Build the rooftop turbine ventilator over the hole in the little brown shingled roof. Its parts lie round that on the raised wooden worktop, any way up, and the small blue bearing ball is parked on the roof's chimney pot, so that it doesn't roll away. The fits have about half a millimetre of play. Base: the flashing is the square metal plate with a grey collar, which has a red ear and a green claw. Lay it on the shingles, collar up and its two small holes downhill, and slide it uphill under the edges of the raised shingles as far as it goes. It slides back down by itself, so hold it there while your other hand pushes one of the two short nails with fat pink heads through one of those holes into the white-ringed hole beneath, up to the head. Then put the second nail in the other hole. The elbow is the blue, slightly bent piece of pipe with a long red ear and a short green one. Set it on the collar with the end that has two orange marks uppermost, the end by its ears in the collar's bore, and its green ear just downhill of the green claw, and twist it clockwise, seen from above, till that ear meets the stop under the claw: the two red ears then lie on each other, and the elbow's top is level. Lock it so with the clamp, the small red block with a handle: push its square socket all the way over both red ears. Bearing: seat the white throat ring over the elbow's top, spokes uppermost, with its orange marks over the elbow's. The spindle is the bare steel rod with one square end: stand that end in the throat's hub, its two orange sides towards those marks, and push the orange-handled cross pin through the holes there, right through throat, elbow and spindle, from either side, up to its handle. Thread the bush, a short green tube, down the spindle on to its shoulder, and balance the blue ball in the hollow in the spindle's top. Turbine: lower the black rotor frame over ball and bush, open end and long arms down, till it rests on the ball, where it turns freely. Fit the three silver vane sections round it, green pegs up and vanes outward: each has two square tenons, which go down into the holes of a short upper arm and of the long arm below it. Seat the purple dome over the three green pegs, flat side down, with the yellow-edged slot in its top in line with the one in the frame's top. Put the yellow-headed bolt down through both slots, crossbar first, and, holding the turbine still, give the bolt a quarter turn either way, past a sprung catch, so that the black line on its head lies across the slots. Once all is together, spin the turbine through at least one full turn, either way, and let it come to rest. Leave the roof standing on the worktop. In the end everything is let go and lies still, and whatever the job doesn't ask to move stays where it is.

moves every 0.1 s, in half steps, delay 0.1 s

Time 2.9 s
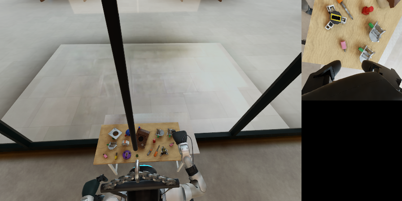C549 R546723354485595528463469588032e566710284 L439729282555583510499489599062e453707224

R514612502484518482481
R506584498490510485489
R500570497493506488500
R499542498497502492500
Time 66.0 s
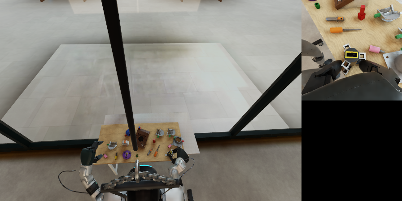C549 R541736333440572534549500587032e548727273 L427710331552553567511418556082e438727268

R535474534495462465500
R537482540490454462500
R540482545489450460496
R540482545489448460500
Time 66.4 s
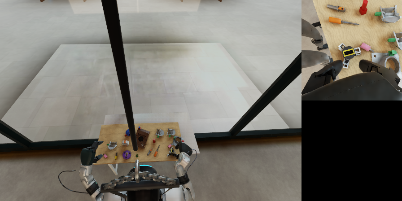C549 R546732338450584520527494596032e556722277 L427710331552553567511418556082e438727268

R533478545493444465500
R530476545494440467500
R511484543496438475500
R501490540498436478500
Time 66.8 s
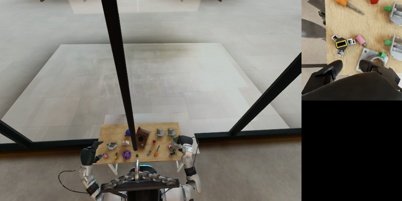C549 R552729346467595500491497600032e563714284 L427710331552553567511418556082e438727268

R475508533498432488494
R463518527499432493494
R451528519497438500500
R449530513498446501500
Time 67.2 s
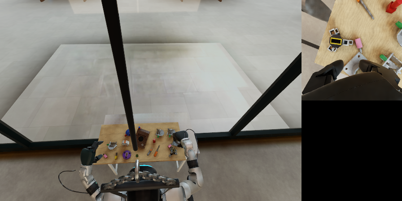C549 R547732352479597487448501586029e564708291 L427710331552553567511418556082e438727268

R455528508499460506500
R460528504499468506500
R477514503501482504500
R491500505502492503500
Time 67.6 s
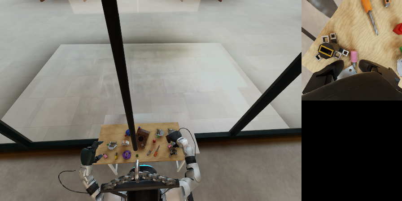C549 R540738352481596480431502572028e562708295 L427710331552553567511418556082e438727268

R499490508
R500486510505502503500
R500486510505502503500
R500486510505502503500
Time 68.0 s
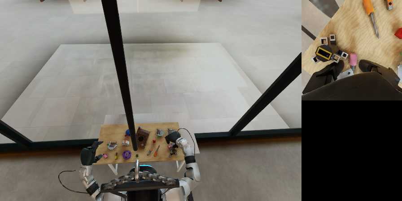C549 R540739352482596479430502572028e562708295 L427710331552553567511418556082e438727268

R499486508
R501490507
R501496502
hold
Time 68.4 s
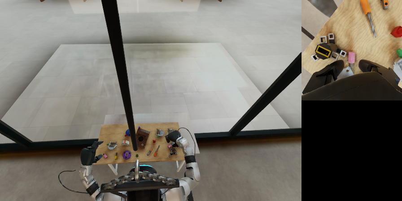C549 R540737353480596481431500572028e561708295 L427710331552553567511418556082e438727268

hold
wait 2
R499512498
R499522498
R500526500
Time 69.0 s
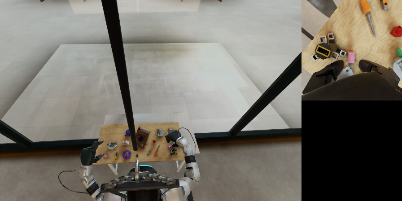C549 R539738353480596482431499572028e561708295 L427710331552553567511418556082e438727268

R502526499
R502522499
R500522497
R500522497
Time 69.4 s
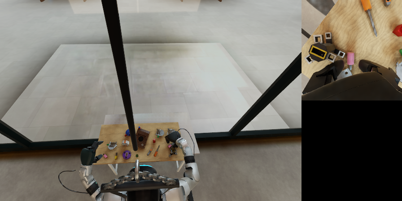C549 R539741353480596482431499573028e561709295 L427710331552553567511418556082e438727268

R500522497
R502516499
R502510499
R500508497
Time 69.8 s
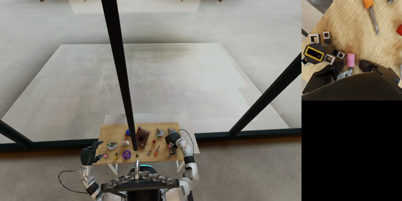C549 R539743353480596482431499573028e560710295 L427710331552553567511418556082e438727268

R499504498
R499504498
R499504498497500500473
R499504498497500500473
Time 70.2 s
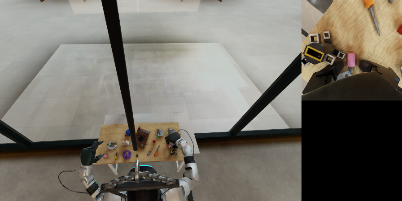C549 R539744353480596482431499573019e560710295 L427710331552553567511418556082e438727268

R500502500499500498483
R500500500499500498491
R500500500499500498491
R500500500500500500491
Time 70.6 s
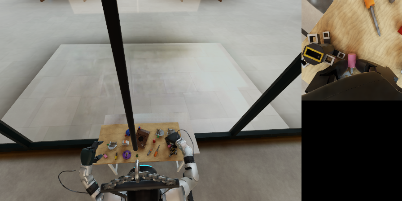C549 R539744353480596481431500572013e560710295 L427710331552553567511418556082e438727268

hold
hold
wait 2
R500488500 L521484517502510499487
R500476500 L542468533503518498487
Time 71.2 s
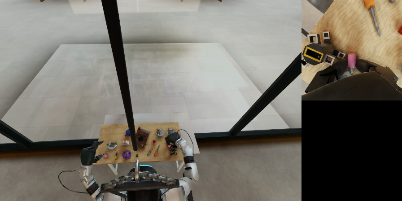C549 R539744353480596481431500572013e560710296 L428710331553552567511418556082e438727269

R480442516499508508491 L577456552503530498479
R459412535501516520491 L599454557502536499483
R432394543497522535491 L616456556500540503478
R419392539492526542491 L623462553498542507484
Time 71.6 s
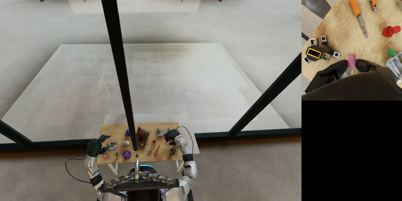C549 R533732357472594482436496577013e557709300 L443700341566550556521416549060e439725280

R407396521483520549491 L629466543496540514478
R404396507478516553491 L633470535495540517484
R403402490472506555491 L634476524496536521480
R405404481468500553491 L635478516497536525486
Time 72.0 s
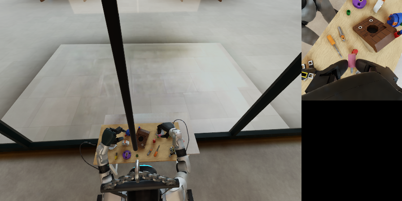C549 R518717360446581477446488584013e550707306 L463694348573554541537418543039e442722291

R416418472470494546491 L620488507498528527491
R424430466472490542491 L609494503500524526500
R441450468479490532491 L585506501499516521500
R448464470485488522491 L568508502499512518500
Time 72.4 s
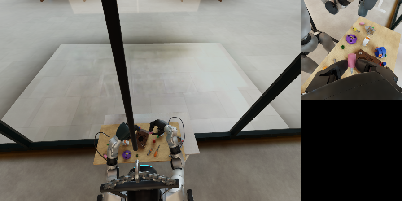C549 R502703355427556461447489584013e542706311 L485691349570566528557425533029e448718299

R471478482493492511491 L538508503499506511500
R483486491498494504491 L518502501
R492492496 L507500502
R493494495 L504496502
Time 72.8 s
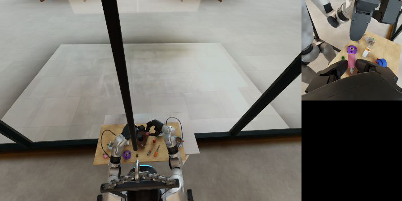C549 R499701353425551457446490583013e540706312 L489693349567569525562428532029e450717301

R495494497 L504496502
R495494497 L504496502
R495496497
R496498498
hold
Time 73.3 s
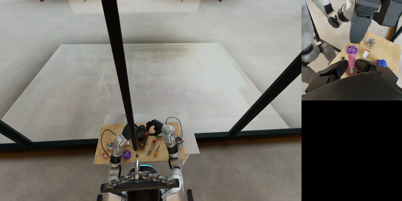C549 R498700353426551457445489583013e540706312 L489692349567569525562428532029e450717301

hold
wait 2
L508508501499498496500
L514516504499496493500
L517520505498496491500
